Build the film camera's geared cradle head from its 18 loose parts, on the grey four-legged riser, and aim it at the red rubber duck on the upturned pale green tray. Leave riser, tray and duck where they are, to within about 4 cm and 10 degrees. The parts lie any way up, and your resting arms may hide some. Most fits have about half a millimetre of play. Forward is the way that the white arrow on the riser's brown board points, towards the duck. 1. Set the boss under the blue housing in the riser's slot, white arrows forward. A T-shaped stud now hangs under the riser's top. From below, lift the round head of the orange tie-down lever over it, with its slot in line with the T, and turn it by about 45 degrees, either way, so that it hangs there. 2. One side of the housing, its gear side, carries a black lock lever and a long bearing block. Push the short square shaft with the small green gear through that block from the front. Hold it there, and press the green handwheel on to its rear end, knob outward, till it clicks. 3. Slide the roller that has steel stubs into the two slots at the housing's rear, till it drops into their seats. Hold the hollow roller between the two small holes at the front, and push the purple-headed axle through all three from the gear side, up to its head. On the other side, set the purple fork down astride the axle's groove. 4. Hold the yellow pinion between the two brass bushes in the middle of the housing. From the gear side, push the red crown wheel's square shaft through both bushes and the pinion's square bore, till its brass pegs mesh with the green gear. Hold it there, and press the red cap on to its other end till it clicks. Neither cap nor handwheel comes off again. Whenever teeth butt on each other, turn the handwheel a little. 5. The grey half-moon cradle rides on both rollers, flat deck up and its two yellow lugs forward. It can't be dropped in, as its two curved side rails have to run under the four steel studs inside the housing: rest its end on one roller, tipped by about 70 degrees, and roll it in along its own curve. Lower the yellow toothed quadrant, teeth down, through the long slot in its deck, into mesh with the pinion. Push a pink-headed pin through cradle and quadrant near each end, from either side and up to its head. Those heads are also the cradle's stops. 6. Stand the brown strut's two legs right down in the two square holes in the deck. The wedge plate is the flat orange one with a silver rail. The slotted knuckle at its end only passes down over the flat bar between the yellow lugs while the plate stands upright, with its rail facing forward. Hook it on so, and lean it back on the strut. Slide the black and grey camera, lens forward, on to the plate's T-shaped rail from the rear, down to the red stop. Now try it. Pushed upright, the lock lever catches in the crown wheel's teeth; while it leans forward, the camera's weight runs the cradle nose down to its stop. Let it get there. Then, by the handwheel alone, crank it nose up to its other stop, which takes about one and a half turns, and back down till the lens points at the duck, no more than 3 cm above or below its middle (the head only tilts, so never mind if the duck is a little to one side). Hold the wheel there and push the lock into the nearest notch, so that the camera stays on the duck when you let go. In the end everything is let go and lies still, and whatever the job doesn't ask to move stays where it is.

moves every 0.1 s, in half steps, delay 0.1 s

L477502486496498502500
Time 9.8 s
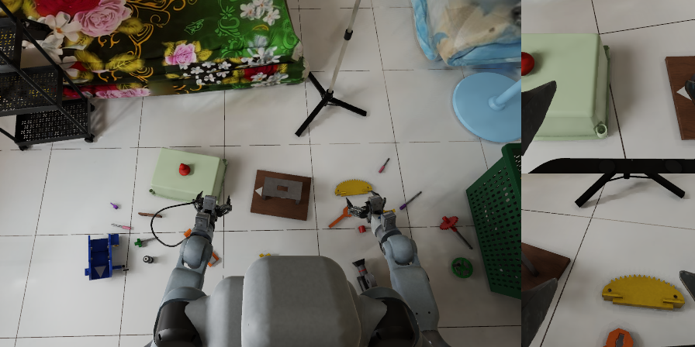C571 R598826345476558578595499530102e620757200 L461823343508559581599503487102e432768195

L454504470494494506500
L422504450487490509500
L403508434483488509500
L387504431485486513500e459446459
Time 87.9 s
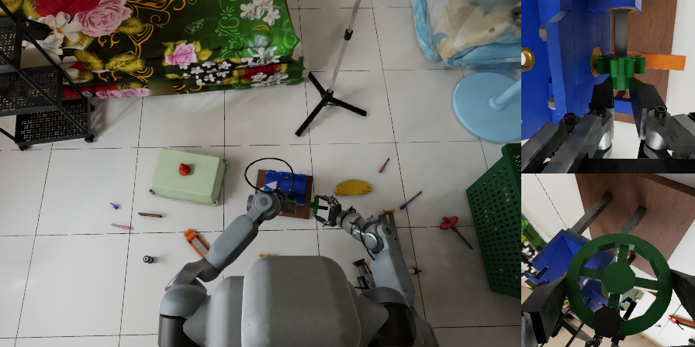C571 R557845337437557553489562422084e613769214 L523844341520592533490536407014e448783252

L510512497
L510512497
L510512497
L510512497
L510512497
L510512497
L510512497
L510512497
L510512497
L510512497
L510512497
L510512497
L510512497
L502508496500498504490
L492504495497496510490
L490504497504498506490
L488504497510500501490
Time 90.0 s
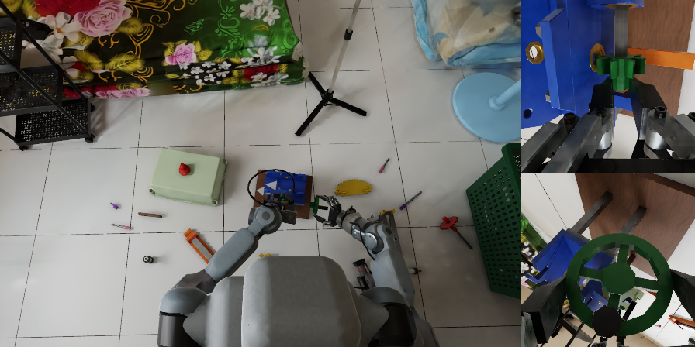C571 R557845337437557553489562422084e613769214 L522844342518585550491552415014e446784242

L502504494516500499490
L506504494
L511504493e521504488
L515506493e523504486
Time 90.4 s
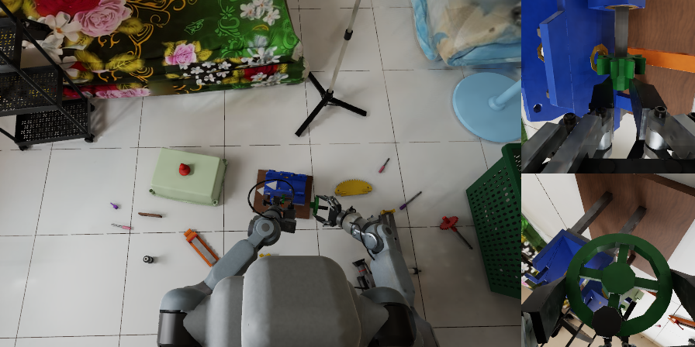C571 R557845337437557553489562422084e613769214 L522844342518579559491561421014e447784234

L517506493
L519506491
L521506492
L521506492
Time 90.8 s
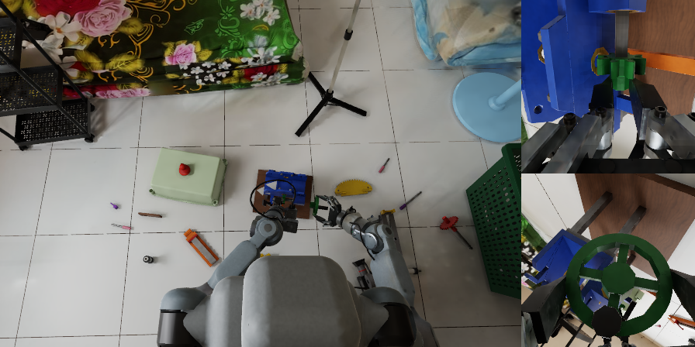C571 R557845337437557553489562422084e613769214 L523844342517579559492561421014e449784233

L519506491
L519506491
L519506491
L519506491
L519506491
L519506491
L519506491
L519506491
L519506491
L519506491
L519506491
L519506491
L506506494498502500490
L496508498
L496508498498500502490
L496508498498500502514
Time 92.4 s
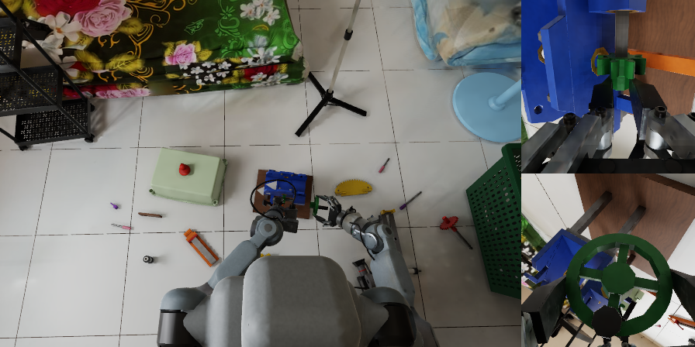C571 R557845337437557553489562422084e613769214 L523844342517579559492561421014e449784233

L496508498498500502506
L496508498
hold
hold
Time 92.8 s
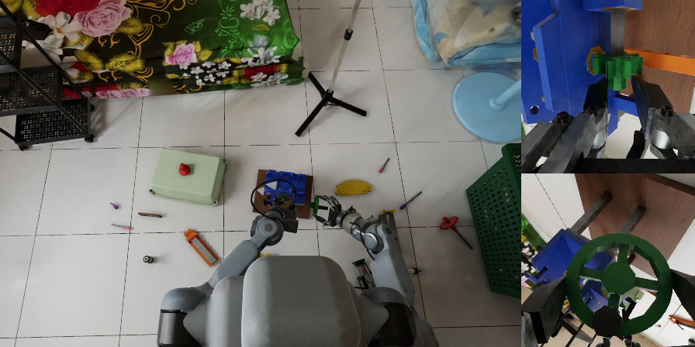C571 R557845337437557553489562422084e613769214 L523845342516580558491560421020e449784233

hold
L500498498
L500496496
L504496496
L510498497e515502491
L514500497e519502491
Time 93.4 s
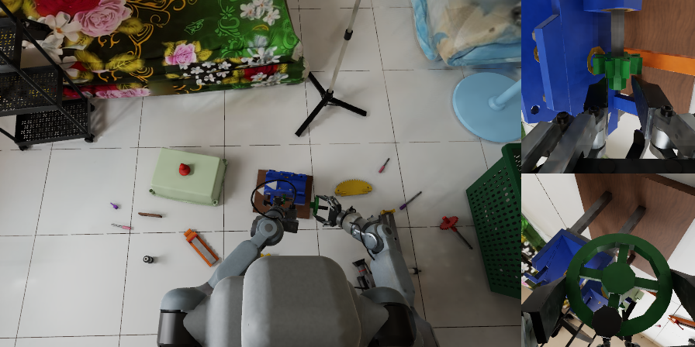C571 R557845337437557553489562422084e613769214 L523844341516579559491560421020e450784233

L517502493
L508504495
L513502493
L515502493
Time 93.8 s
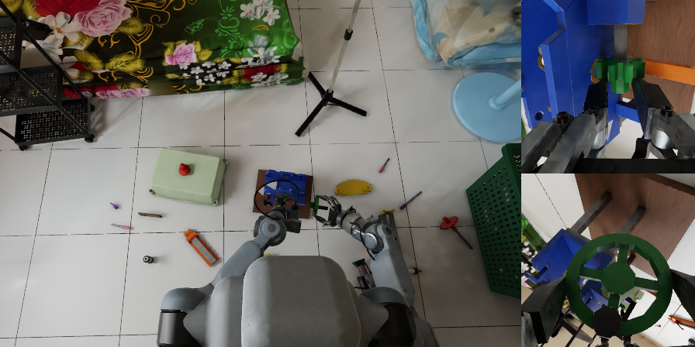C571 R557845337437557553489562422084e613769214 L525844341516579559491560421020e452785232

L513502493
L506502496
hold
hold
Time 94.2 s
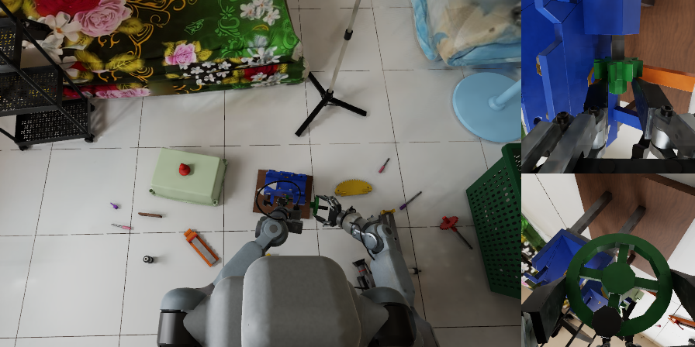C571 R557845337437557553489562422084e613769214 L526844341516580558491560421020e453785232

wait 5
L504496500500500498500
L508490501502500498500
L512490501
L516496499
L510500499
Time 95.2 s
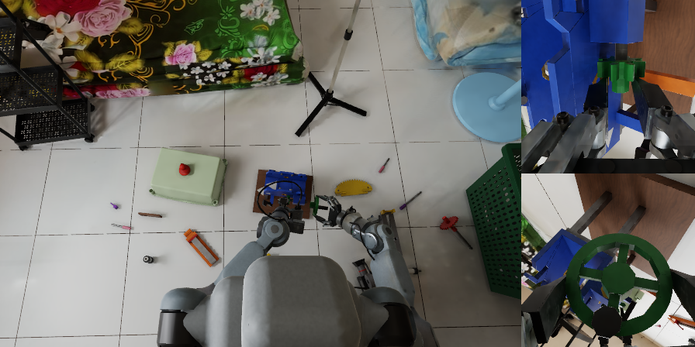C571 R557845337437557553489562422084e613769214 L528843341517579559491561421020e454785232

L508500501
L508498501
L510498499
L510500499
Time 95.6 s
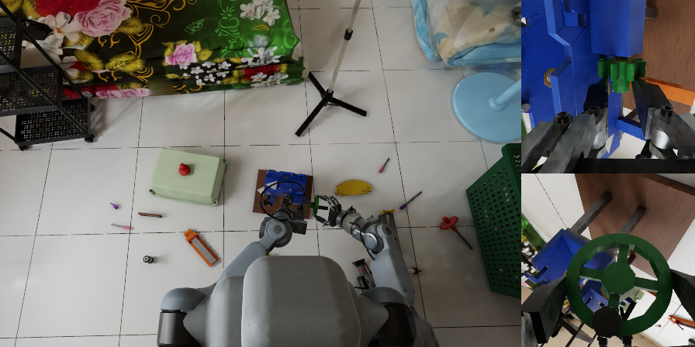C571 R557845337437557553489562422084e613769214 L530843340517579559492561421020e455785233

L506502498
hold
L500498500
L496498500
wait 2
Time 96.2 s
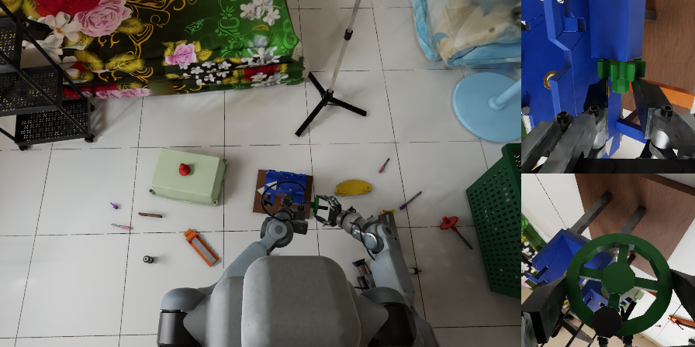C571 R557845337437557553489562422084e613769214 L531843340517579559491561421020e456785233

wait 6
L498502500
L498504500498500500500
L498504500498498500480
L498502502498498500480
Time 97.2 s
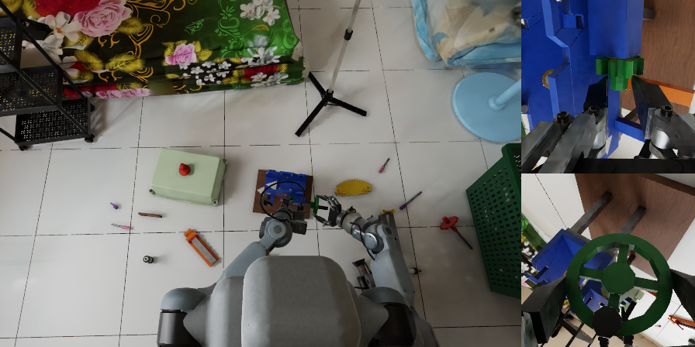C571 R557845337437557553489562422084e613769214 L530843340517579559492560421014e455785233

L500500502500500500487
L500500502500500500487
L500500502500500500487
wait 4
R502500504510498499490
R503498508520496498490
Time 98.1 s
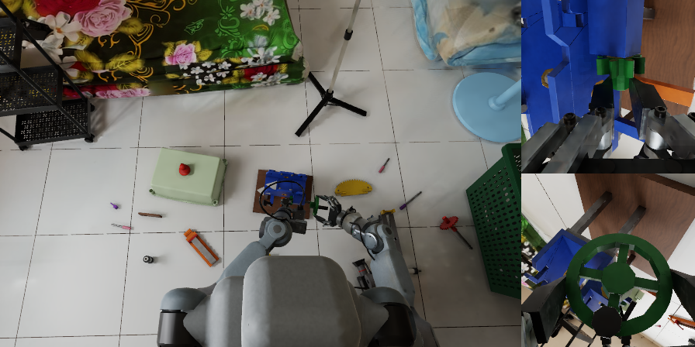C571 R557844338437556554490563423084e613769214 L530843340517579558492560420014e456785233

R504504504522496498490
R504504504522496498490e522486502
R504504502520498498490e532482506
R504508500518496495490
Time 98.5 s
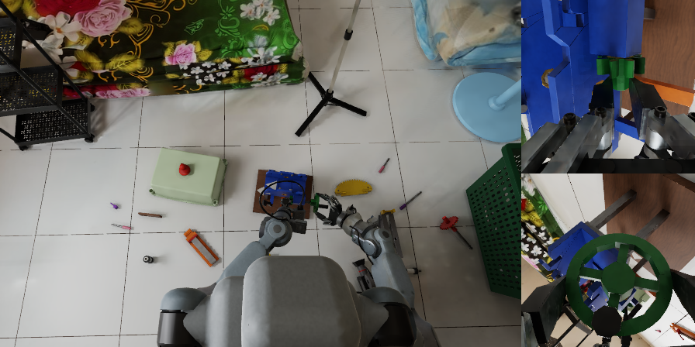C571 R558843340437547562493576435084e614768214 L530843340517579558492560420014e456785233

R498506498508498499490
R498506500e527486514
R494502502e535482519
R492500499
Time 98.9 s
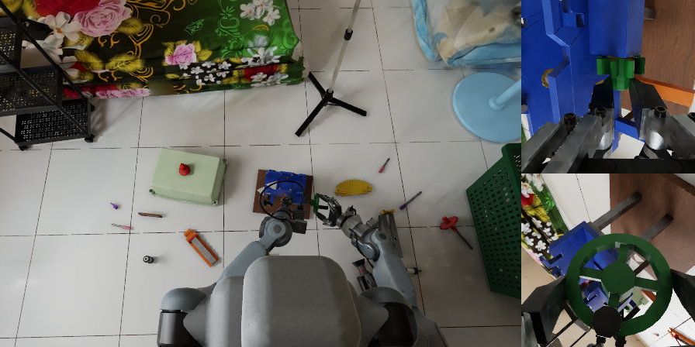C571 R557844340437544564494579439084e618766215 L530843340517579558492560420014e456785233

R490500501
R490498503
R488498503e519490516
R486498503e523488518
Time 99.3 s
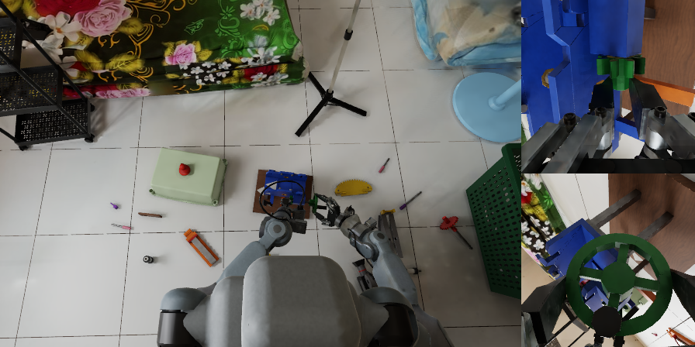C571 R556844340437544564494579439084e620765216 L530843340517579558492560420014e456785233

R490500501
R494500500
hold
hold
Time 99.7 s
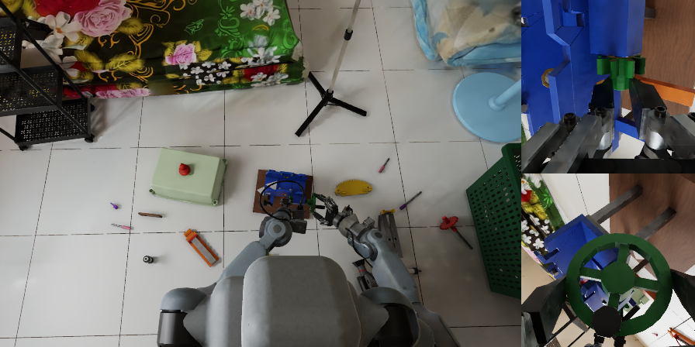C571 R554844340436544563494579439084e622764219 L530843341517579558492560420014e456785233

R496500502502496502490 L502500498
R494500502502494506490 L506500498
R494500502500496500490 L506500498
R494500502499498492490e523486516 L504500498
R494500502499502490490e523484510 L504500498
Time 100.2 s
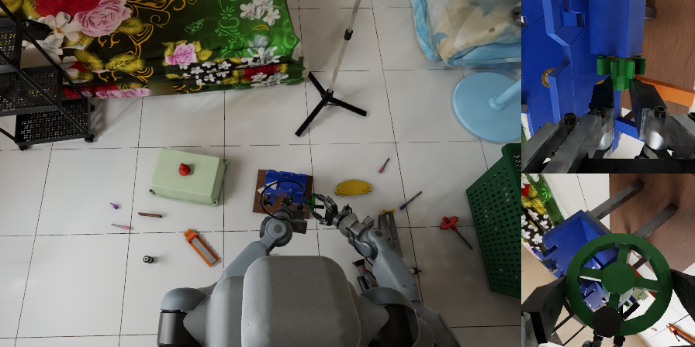C571 R553844340435544562496579439084e623764220 L530843341516580558492560420014e456785233

R492500501501506492490 L504500498
R490498499500508500490 L508500499
R488498499499508508490 L510500499
R486498499501502510490 L512500497
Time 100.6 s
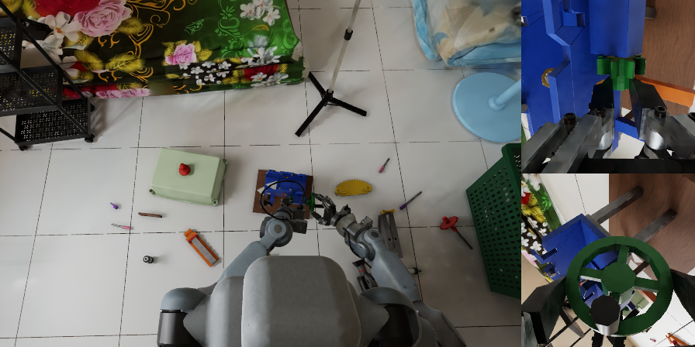C571 R553844341439546564495579439084e625762220 L530843341516580558492560420014e456785233

R484500499501496512490 L514500497
R482498499502492506490 L516500497
R480498500500490502490e516494527 L516500497
R478498498498490496490e518490525 L516500497
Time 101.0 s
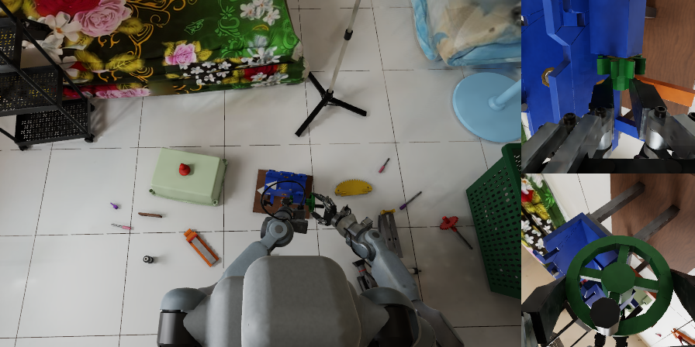C571 R553844341436543564493579440084e624763221 L530843341515580559493560420014e457785233

R476498498499494492490 L516500497
R476496496500502494490 L516500495
R478494494500506498490 L514500495
R479494492500506506490 L514500495
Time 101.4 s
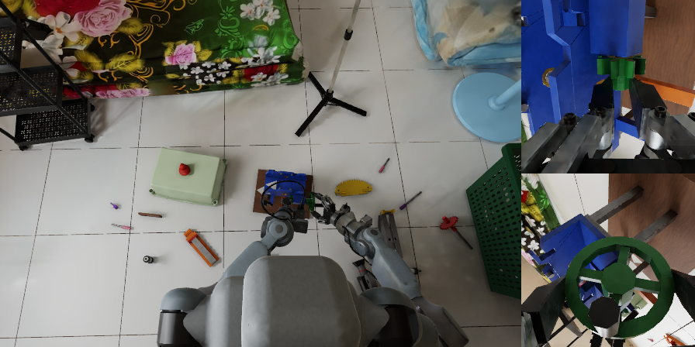C571 R552845342439547564498579439084e626762223 L530843341515579559493560420014e457785233

R479494492501504512490 L514500495
R479496492501498514490 L514500495
R479496492501492512490 L514500495
R480496494502488506490 L514500495
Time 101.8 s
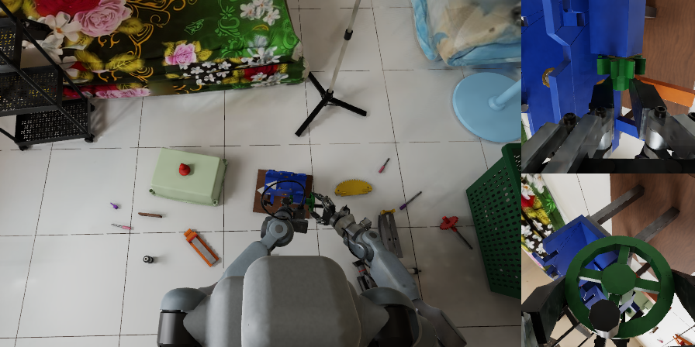C571 R552845342438544566492579440084e625762222 L530843341515579559493560420014e457785233

R480496494500486500490e516492525 L514500495
R487496493498492494490e521486518 L510500495
R492496493499498492490 L504500496
R492494493 L504500496
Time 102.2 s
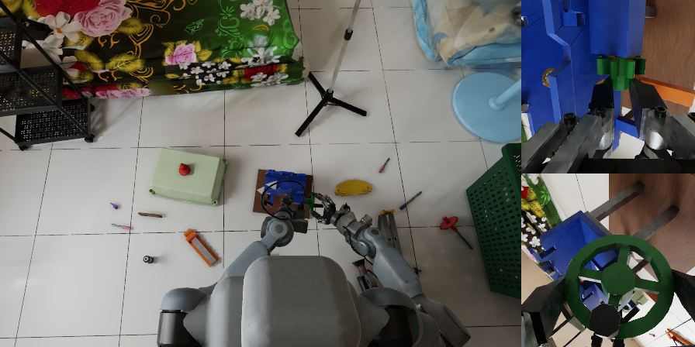C571 R552845342436545562497579439084e628761224 L530843341515579559493560420014e457785233

R499496492500502500490 L498500496
R505498492500506502490 L494500498
R502498494 L494500498
R500498498500504504490 L494500500
